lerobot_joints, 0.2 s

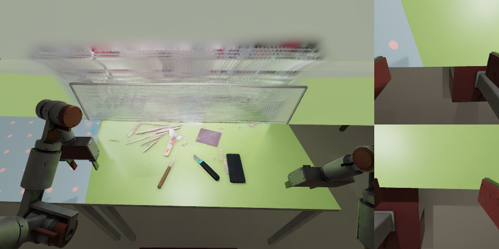R joints 113 -70 -81 -116 23 125 3, 382 -426 164, 25 1 -97, -1 -100 -2, 84. L joints -115 -87 105 -108 -11 133 -19, 459 427 172, -4 2 -100, 0 -100 -2, 84. Torso joints 84. Base. Camera 61 -1 814, 71 1 -71, 0 -100 -1
{"right_j1.pos": 113.1, "right_j2.pos": -69.9, "right_j3.pos": -81.1, "right_j4.pos": -115.6, "right_j5.pos": 23.5, "right_j6.pos": 125.5, "right_j7.pos": 2.5, "right_grip.pos": 100, "left_j1.pos": -114.6, "left_j2.pos": -87.4, "left_j3.pos": 104.7, "left_j4.pos": -107.7, "left_j5.pos": -10.5, "left_j6.pos": 132.9, "left_j7.pos": -19.1, "left_grip.pos": 100, "t1.pos": 84.0, "forward.pos": 0.0, "left.pos": 0.0, "turn_left.pos": 0.0}

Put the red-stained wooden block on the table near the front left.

{"right_j1.pos": 113.1, "right_j2.pos": -69.9, "right_j3.pos": -81.1, "right_j4.pos": -115.7, "right_j5.pos": 23.5, "right_j6.pos": 125.5, "right_j7.pos": 2.5, "right_grip.pos": 100, "left_j1.pos": -114.6, "left_j2.pos": -87.4, "left_j3.pos": 104.7, "left_j4.pos": -107.7, "left_j5.pos": -10.5, "left_j6.pos": 132.9, "left_j7.pos": -19.1, "left_grip.pos": 100, "t1.pos": 84.0, "forward.pos": 10.2, "left.pos": -0.9, "turn_left.pos": 0.0}
